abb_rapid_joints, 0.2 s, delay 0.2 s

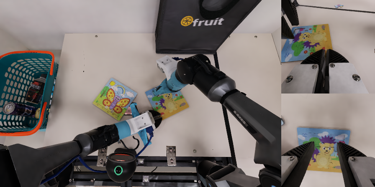R joints 23 101 -68 3 54 -6, 320 -133 45, 10 9 -99, 49 -87 -3, 51. L joints -58 107 -32 17 -40 -6, 201 -95 21, 32 -80 -50, -93 -36 -2, 4. Camera 143 -26 585, 28 1 -96, 1 -100 -1
T_ROB_R: MoveAbsJ [22.6,101.0,-68.0,3.0,54.3,-5.7], vmax, fine, tool0;
T_ROB_R: g_MoveTo 51.3;
T_ROB_L: MoveAbsJ [-57.9,107.1,-32.0,17.2,-40.3,-6.0], vmax, fine, tool0;
T_ROB_L: g_MoveTo 3.7;

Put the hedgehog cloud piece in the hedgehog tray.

T_ROB_R: MoveAbsJ [7.2,93.7,-60.0,4.1,56.3,-23.2], vmax, fine, tool0;
T_ROB_R: g_MoveTo 52.3;
T_ROB_L: MoveAbsJ [-57.9,108.7,-31.2,17.3,-37.3,-6.2], vmax, fine, tool0;
T_ROB_L: g_MoveTo 3.4;
